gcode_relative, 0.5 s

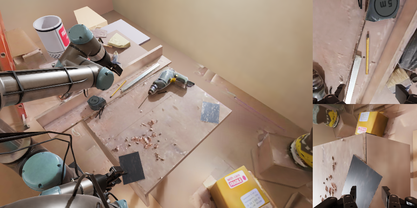R 191 106 22, 71 -2 -71, -71 2 -71, 48. L 460 503 168, 38 15 -91, -29 96 3, 87. Camera 122 -180 852, 41 44 -79, 73 -68 0

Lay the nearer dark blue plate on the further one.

T1 G91 G1 X6.2 Y-0.2 Z-6.6 A-0.1 B0.0 C-0.1 S8.2
T2 G91 G1 X0.0 Y0.0 Z0.0 A0.0 B0.0 C0.0 S87.6
